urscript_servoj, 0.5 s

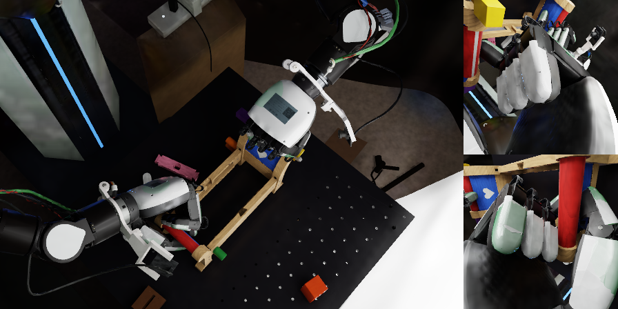R joints -33 -60 65 -79 38 -54, 441 -95 66, 22 6 -97, 2 -100 -6, 7, tips 38 87 67, 39 56 71, 24 75 5, 40 72 -8, 55 70 -19. L joints 15 -69 96 103 -73 -14, 435 132 118, -35 -4 -94, -1 -100 5, 16, tips 18 -93 80, 18 -49 81, 14 -73 18, 31 -73 7, 48 -74 -3. Camera 647 -201 913, -28 30 -91, 73 68 0
servoj([-0.5696, -1.0554, 1.1384, -1.3799, 0.6654, -0.9363]) # right
rq_move(237) # right
set_thumb([0.038, 0.087, 0.067]) # right
set_index([0.039, 0.056, 0.071]) # right
set_middle([0.024, 0.075, 0.005]) # right
set_ring([0.040, 0.072, -0.008]) # right
set_little([0.055, 0.070, -0.019]) # right
servoj([0.2647, -1.2006, 1.6736, 1.8032, -1.2706, -0.2361]) # left
rq_move(212) # left
set_thumb([0.018, -0.093, 0.080]) # left
set_index([0.018, -0.049, 0.081]) # left
set_middle([0.014, -0.073, 0.018]) # left
set_ring([0.031, -0.073, 0.007]) # left
set_little([0.048, -0.074, -0.003]) # left

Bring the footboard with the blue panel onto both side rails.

servoj([-0.5591, -1.0634, 1.1362, -1.3951, 0.6546, -0.9227]) # right
rq_move(255) # right
set_thumb([0.038, 0.088, 0.067]) # right
set_index([0.039, 0.055, 0.071]) # right
set_middle([0.023, 0.075, 0.004]) # right
servoj([0.2725, -1.1979, 1.6739, 1.8333, -1.2652, -0.2353]) # left
rq_move(255) # left
set_index([0.018, -0.050, 0.081]) # left
